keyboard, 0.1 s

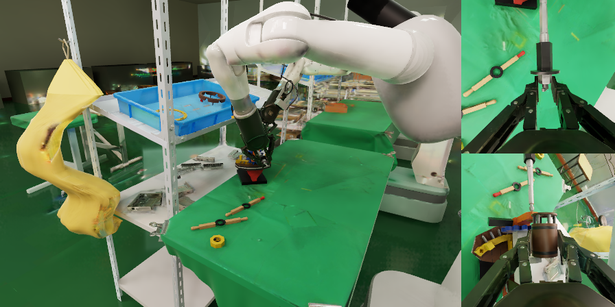R 102 339 1093, -49 63 -60, -77 -64 -4, 39. L 123 375 884, 34 87 35, 91 -40 9, 20. Camera 551, 0 35 94, 100 0 0

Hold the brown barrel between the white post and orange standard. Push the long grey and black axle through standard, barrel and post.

R> w1 x14 L> x13
